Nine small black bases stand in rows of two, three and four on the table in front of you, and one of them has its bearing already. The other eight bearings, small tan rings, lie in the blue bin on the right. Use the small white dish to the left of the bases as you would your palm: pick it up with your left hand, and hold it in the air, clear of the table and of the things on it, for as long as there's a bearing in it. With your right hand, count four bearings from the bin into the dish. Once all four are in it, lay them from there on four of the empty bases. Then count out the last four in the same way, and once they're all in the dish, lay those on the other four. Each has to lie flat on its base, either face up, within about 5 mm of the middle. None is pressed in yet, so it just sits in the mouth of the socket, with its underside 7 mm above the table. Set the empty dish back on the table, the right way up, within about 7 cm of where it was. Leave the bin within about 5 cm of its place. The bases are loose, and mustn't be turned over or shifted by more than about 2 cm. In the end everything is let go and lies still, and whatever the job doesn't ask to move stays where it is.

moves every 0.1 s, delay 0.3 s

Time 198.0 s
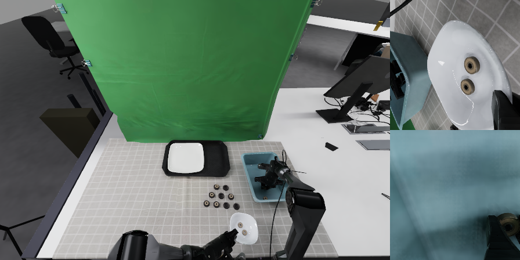C546 R598728353502600500598498481021 L544714288563568538444574462003

R501500501
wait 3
R501493501
R501486500
R497474497500507500490
R493462493500514500490
R485452485501519499490
R478448478502521499490
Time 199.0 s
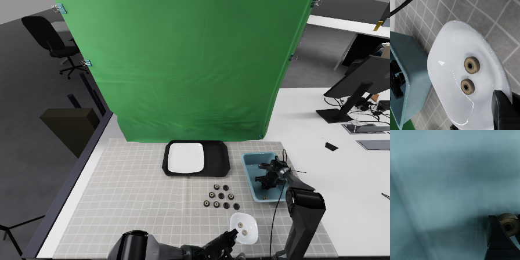C546 R598727352502600498598498480021 L544714288563568538444574462003

R469451468502521499490
R464455458500521499490
R465465456501519500490
R468473459502516500490
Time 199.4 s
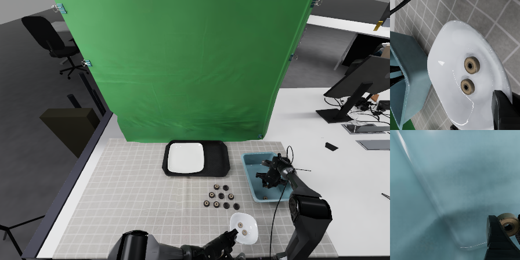C546 R593712348502600500591498458021 L544714288563568538444574462003

R471479462503514500490
R480486474502510500490
R480490473502510500490
R477493470502511500490
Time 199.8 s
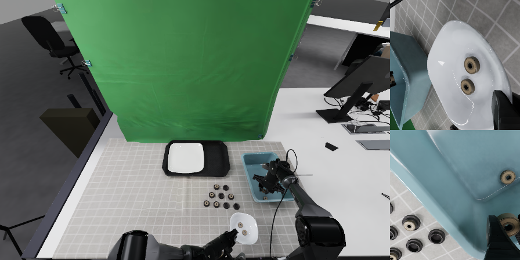C546 R583702335503600501581499441021 L544714288563568538444574462003

R472493464502513500490
R481494474502509500490
R482499473500509500490
R479503470499510500490
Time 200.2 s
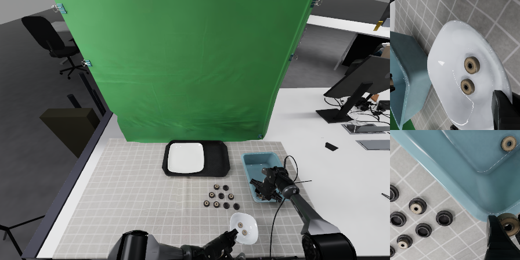C546 R576699326502600502573500432021 L544714288563568538444574462003

R474506464498513500490
R482503473499510500490
R483505474499510499490
R480508471499510499490
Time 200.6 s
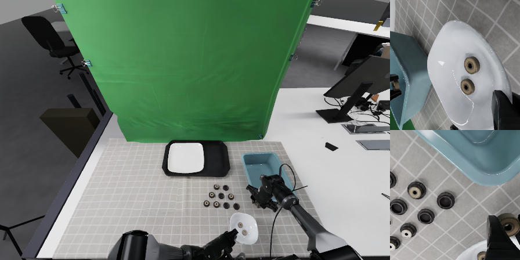C546 R569700317502600501565499424021 L544714288563568538444574462003

R477511468499512499490
R483508476499510499490
R486507481501510500490
R488507483502509500490
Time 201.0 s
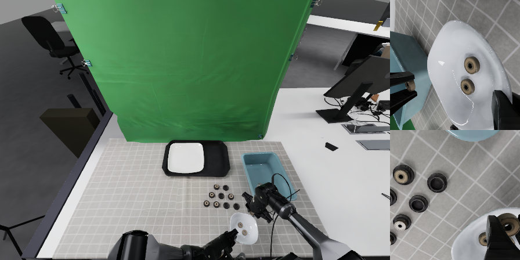C546 R562703308504600497556496417021 L544714288563568538444574462003

R488507483502509500490
R490506485501508500490
R492505488501507500490
R495503491502505500490
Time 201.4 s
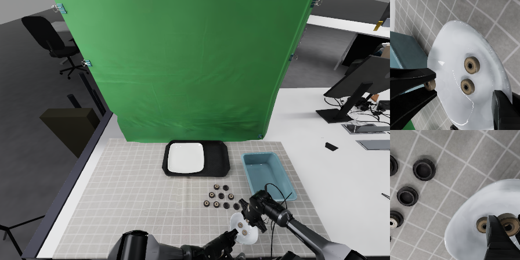C546 R558706302504600496546495411021 L544714288563568538444574462003

R498501494
R500500496
R502502498
R503505499
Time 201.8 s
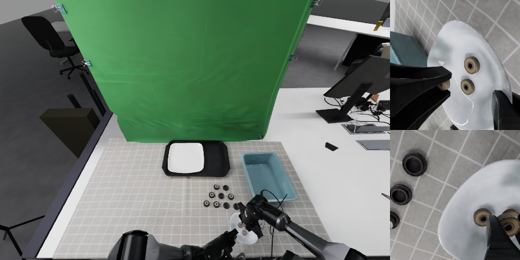C546 R556707300504600496540495408021 L544714288563568538444574462003

R504507499
R504508500
R504508500
R504506500
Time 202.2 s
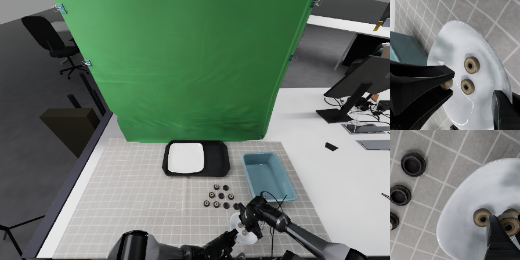C546 R556708300504600497540496408021 L544714288563568538444574462003

R504504499
R503502498
R503502498
R503502498
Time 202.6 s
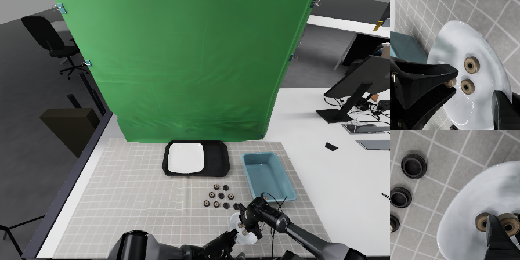C546 R556710300503600498539497408021 L544714288563568538444574462003

R503502498
R503501498
R501501499
hold
hold
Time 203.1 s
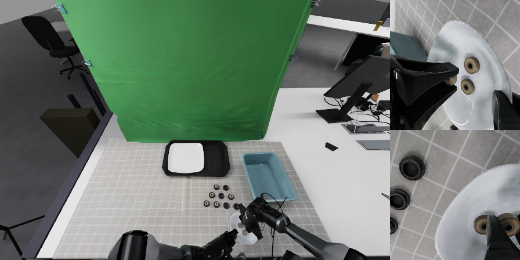C546 R557710300504600498540496408021 L544714288563568538444574462003

hold
R503504501
R507508503
R506512503
R504513502
R501511501
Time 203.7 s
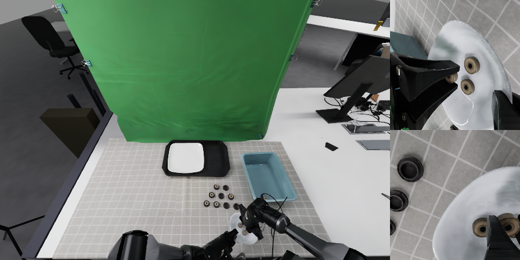C546 R558711300504600498540496409021 L544714288563568538444574462003

R501509501
R501505501499500500514
R501503501499500500508
R500502500
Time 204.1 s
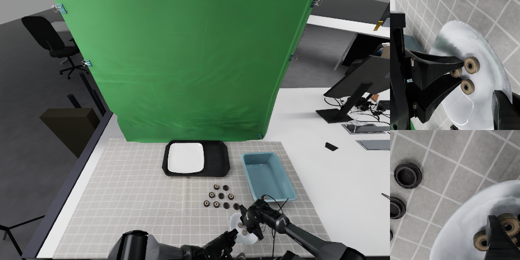C546 R558715300503600499541497409021 L544714288563568538444574462003

R501502500
R501502500
R501502500
R501502500
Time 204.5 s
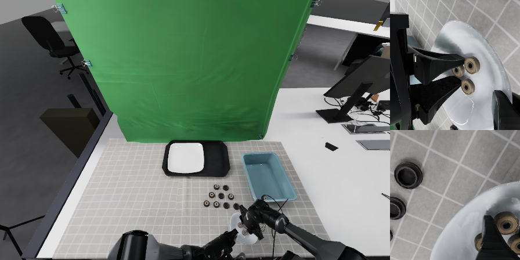C546 R558715300503600499541498409029 L544714288563568538444574462003

hold
hold
R501494500
R501486500
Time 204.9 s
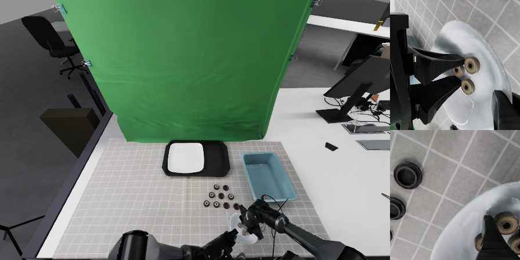C546 R558715300503600498541497409029 L544714288563568538444574462003

R500479501500497500500
R499472501500492501500
R499466502501489502500
R499463502501488502500
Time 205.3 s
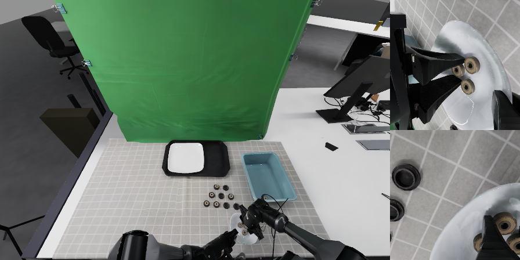C546 R559714300504600496541495409029 L544714288563568538444574462003

R499460502508491506524
R499458503514494510524
R500455504519495513513
R500452506520495514500
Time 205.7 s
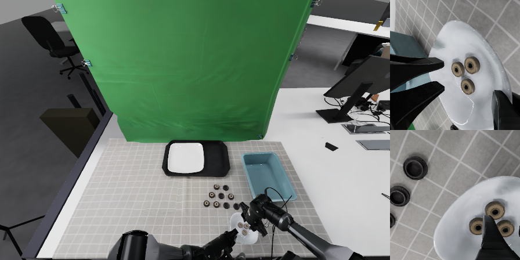C546 R559704301503600498551497414039 L544714288563568538444574462003

R507456512519493509500
R513461518517491505500
R520471523512489499500
R523478526508488496500
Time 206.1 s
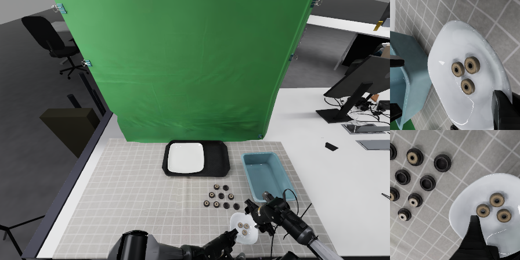C546 R561692303491598518553520418052 L544714288563568538444574462003

R524486527504488494500
R524491528501488493500
R524496527499488493500
R523497527498488493500
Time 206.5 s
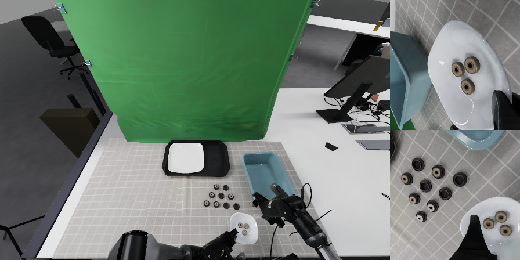C546 R570685311492596526562525426052 L544714288563568538444574462003

R522499526498488494500
R521500526498488495500
R520501525498488496500
R520503524497488496500
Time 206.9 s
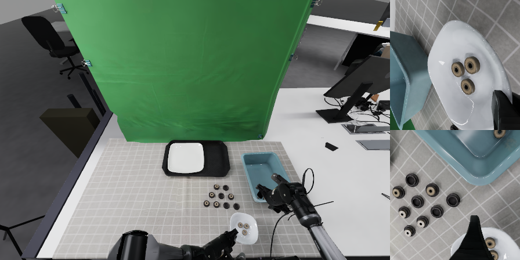C546 R578687320498598520572516432052 L544714288563568538444574462003

R518506523496488497500
R517508521496488497500
R515510519496488498500
R514511518496488498500
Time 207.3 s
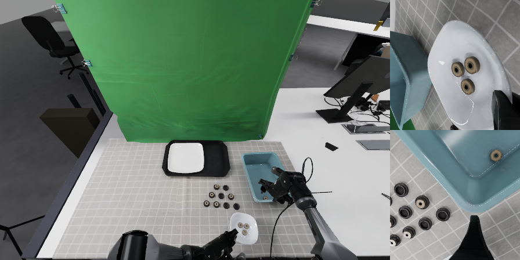C546 R585690328500599514580508440052 L544714288563568538444574462003

R513512517495488498500
R511512516495488498500
R509513514495488499500
R508513513496488500500
